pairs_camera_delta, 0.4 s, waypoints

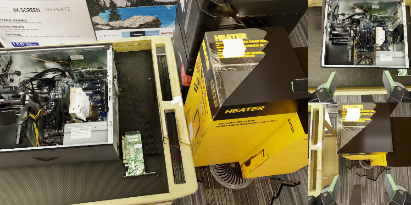R 369 -45 638, -3 -5 100, 99 -11 3, 87. L -356 35 603, -5 -5 100, 99 -10 4, 88. Camera 957, 0 -43 -90

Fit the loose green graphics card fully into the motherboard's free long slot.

R: position x=-76 y=+46 z=+35 rotation rx=-4.0 ry=+3.4 rz=+15.3 grip=-10 | L: position x=+15 y=-40 z=+28 rotation rx=-3.5 ry=-2.9 rz=-15.1 grip=-8
